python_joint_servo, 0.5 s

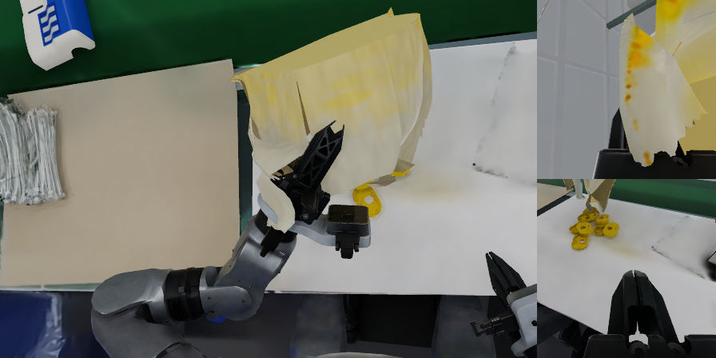R joints 48 -37 10 -41 18 -4 5, 156 -130 80, 84 39 -38, 42 -91 0, 0. L joints -38 64 -65 -49 70 51 6, 275 38 291, 73 -54 41, 54 8 -84, 5. Camera 152 -11 711, 16 27 -95, 5 -96 -26
right.servo_j([0.846, -0.647, 0.170, -0.714, 0.307, -0.065, 0.096])
right.gripper.move(0.000)
left.servo_j([-0.670, 1.125, -1.141, -0.852, 1.228, 0.890, 0.105])
left.gripper.move(0.005)

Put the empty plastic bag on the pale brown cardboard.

left.servo_j([-0.674, 1.128, -1.134, -0.874, 1.219, 0.890, 0.090])
left.gripper.move(0.000)
